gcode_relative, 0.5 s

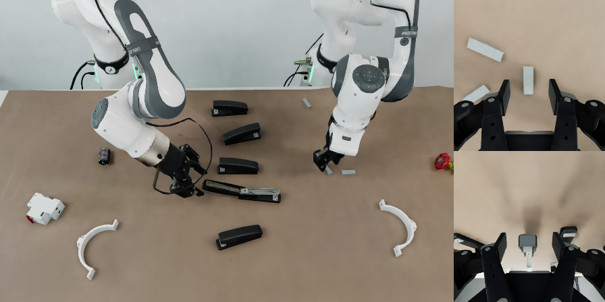R 543 -75 43, 9 61 -79, -99 14 0, 66. L 479 293 30, 0 0 -100, 44 -90 0, 49. Camera 1038 -34 891, -58 3 -81, 3 100 2

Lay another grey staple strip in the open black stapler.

T1 G91 G1 X0.0 Y0.0 Z0.0 A0.0 B0.0 C0.0 S66.2
T2 G91 G1 X0.3 Y0.1 Z-10.0 A0.0 B0.0 C0.0 S48.3
